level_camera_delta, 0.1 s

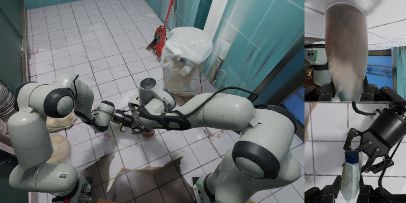R -2 900 452, 0 100 0, -42 0 91, 36. L 2 992 453, 95 20 -25, 25 0 97, 46. Camera 1108, 2 83 55, 100 -2 0

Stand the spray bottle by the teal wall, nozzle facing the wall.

R499507499500528499464 L500500500500500500460
